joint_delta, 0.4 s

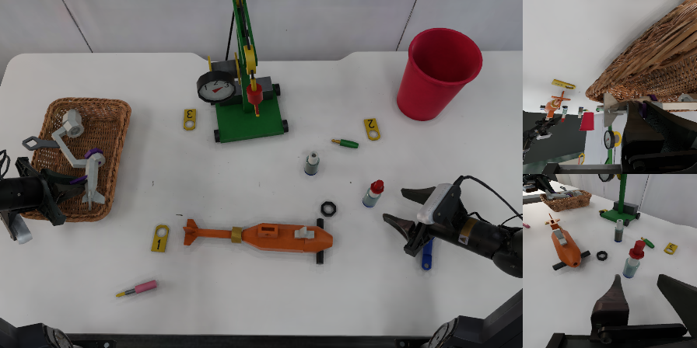R joints -39 119 -28 -88 -60 -1, 286 -292 66, 56 65 -51, 76 -65 1, 62. L joints 37 115 -50 -65 50 -39, 335 366 83, 42 -54 -73, 78 63 -1, 17. Camera -8 -24 853, 43 1 -90, -1 -100 -2

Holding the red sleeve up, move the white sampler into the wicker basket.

R500500500500500500501 L499517502484483524483
